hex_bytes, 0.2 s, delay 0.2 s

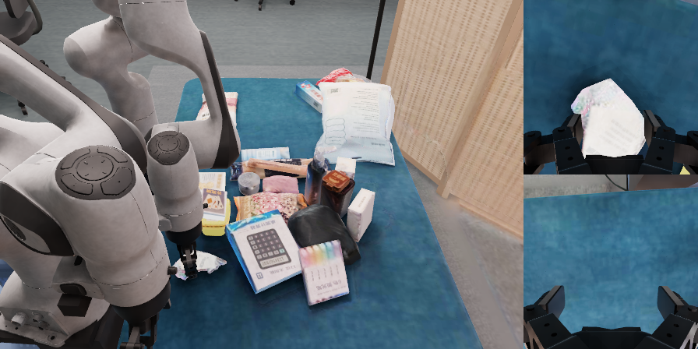R -155 579 277, 0 100 0, 5 0 100, 85. L -157 743 520, -1 100 0, -27 0 96, 53. Camera 770, 0 68 73, 100 0 0

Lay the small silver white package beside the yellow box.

8008008008008008000017FF7FB7FF800800800D72
